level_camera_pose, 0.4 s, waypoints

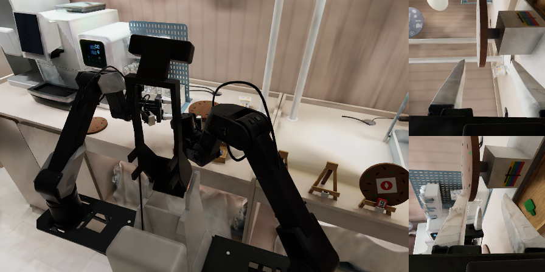R -16 502 750, 16 22 96, 7 97 -23, 42. L -105 496 855, 100 5 -3, -5 100 1, 60. Camera 652, 0 59 81, 100 0 0
R496625438516522596507597477042 L474624464600505497495600501060

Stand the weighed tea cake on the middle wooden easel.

R484627450526499597499600501042
